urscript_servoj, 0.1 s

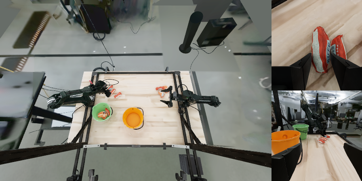R joints -1 0 1 -1 4 -3, 22 -217 195, 10 99 0, 99 -10 4, 80. L joints 38 53 13 -14 -7 -9, 154 290 31, 44 -39 -81, -65 -76 1, 34. Camera -287 -14 1044, 39 2 -92, 0 -100 -1
servoj([-0.0250, -0.0003, 0.0217, -0.0255, 0.0636, -0.0513]) # right
rq_move(0) # right
servoj([0.6694, 0.9337, 0.2240, -0.2398, -0.1229, -0.1597]) # left
rq_move(148) # left

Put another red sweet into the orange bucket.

servoj([0.4230, 0.9456, 0.4437, -0.5454, -0.1922, -0.3520]) # left
rq_move(255) # left
